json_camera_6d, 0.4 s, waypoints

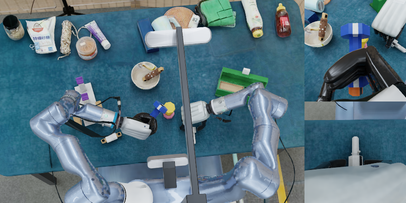R 161 113 1514, 5 74 67, -100 9 -3, 35, tips -7 93 119, -23 120 145, -25 79 89, -39 79 74, -58 82 68. L -3 60 1415, 46 -34 82, 73 66 -14, 24, tips 3 97 119, 24 117 143, 24 77 86, 39 75 74, 56 75 66. Camera 1474, 0 -35 -94
{"right": {"position": [0.161, 0.113, 1.514], "rotation": [0.084, 0.667, -0.740, -0.995, 0.091, -0.030], "gripper": 0.035, "thumb": [-0.007, 0.093, 0.119], "index": [-0.023, 0.120, 0.145], "middle": [-0.025, 0.079, 0.089], "ring": [-0.039, 0.079, 0.074], "little": [-0.058, 0.082, 0.068]}, "left": {"position": [-0.003, 0.060, 1.415], "rotation": [0.497, -0.668, -0.554, 0.734, 0.664, -0.143], "gripper": 0.024, "thumb": [0.003, 0.097, 0.119], "index": [0.024, 0.117, 0.143], "middle": [0.024, 0.077, 0.086], "ring": [0.039, 0.075, 0.074], "little": [0.056, 0.075, 0.066]}}

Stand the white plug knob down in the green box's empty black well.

{"right": {"position": [0.161, 0.109, 1.487], "rotation": [0.094, 0.744, -0.662, -0.995, 0.097, -0.032], "gripper": 0.043, "thumb": [-0.007, 0.094, 0.119], "index": [-0.023, 0.119, 0.144], "middle": [-0.025, 0.079, 0.089], "ring": [-0.039, 0.079, 0.074], "little": [-0.058, 0.082, 0.068]}, "left": {"position": [-0.003, 0.060, 1.415], "rotation": [0.496, -0.668, -0.555, 0.733, 0.664, -0.144], "gripper": 0.000, "thumb": [0.003, 0.097, 0.119], "index": [0.024, 0.116, 0.143], "middle": [0.024, 0.077, 0.086], "ring": [0.039, 0.075, 0.074], "little": [0.056, 0.075, 0.066]}}
